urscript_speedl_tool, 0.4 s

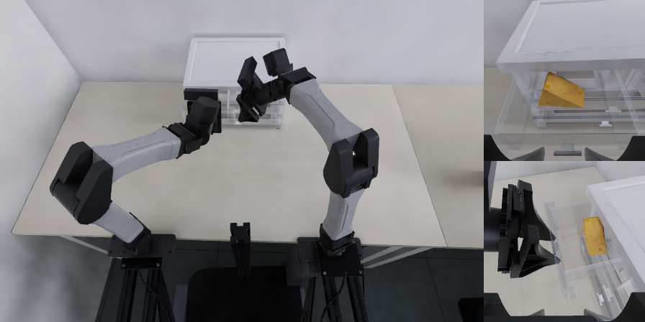R -10 671 544, -79 59 16, 24 5 97, 48. L -129 708 546, 0 47 88, 100 4 -2, 48. Camera 876, -2 87 48, 100 2 0

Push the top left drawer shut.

speedl(in_tool([0.002, 0.002, -0.002, 0.00, 0.01, 0.00]), a=5) # right
rq_move(91) # right
speedl(in_tool([0.035, -0.001, 0.079, -0.01, 0.00, 0.00]), a=5) # left
rq_move(89) # left
